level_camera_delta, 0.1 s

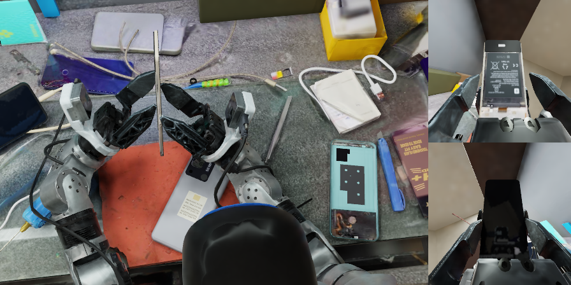R -67 705 393, -67 -70 27, -9 44 90, 72. L -86 685 400, 72 -60 35, 8 -43 -90, 82. Camera 882, 0 90 43, 100 0 0

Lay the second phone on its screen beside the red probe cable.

R500500500500500500459 L502501500500500501500
